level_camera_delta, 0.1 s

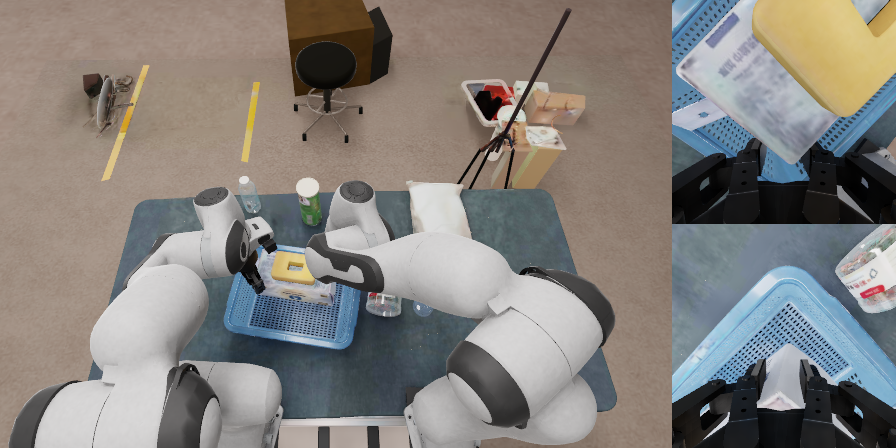R -8 1004 445, -15 99 -6, 59 4 -81, 31. L -212 1002 395, 12 98 -19, 57 -22 -79, 31. Camera 1174, 0 87 50, 100 0 0

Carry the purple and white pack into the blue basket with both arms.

R493523501501500501499 L505524502500500499500
